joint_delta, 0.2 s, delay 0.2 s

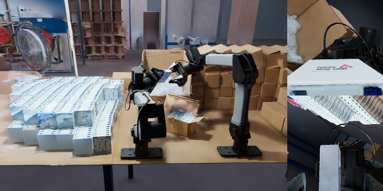R joints 27 93 84 -35 -66 104, 276 81 305, -16 95 -28, -79 -29 -54, 67. L joints 9 31 24 15 51 -61, 239 139 314, 74 -67 9, -45 -38 81, 86. Camera -912 252 664, 93 -3 -37, -3 -100 0

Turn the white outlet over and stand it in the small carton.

R500511507514481495501 L498496502495497503459
